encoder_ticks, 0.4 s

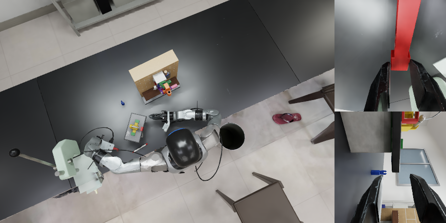R joints -37 -37 62 -8 -49 -6 -12, 256 76 79, 38 93 0, -1 0 100, 32. L joints -70 89 -69 50 44 -69 -38, 249 414 46, 16 19 -97, -72 69 1, 21. Camera 17 69 1189, 20 -8 -98, -41 -91 -1
1626,1631,2751,1956,1493,1982,1912,32,1248,3057,1268,2618,2548,1258,1612,21

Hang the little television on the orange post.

1615,1675,2755,1968,1493,2006,1941,32,1248,3057,1268,2618,2548,1258,1612,10
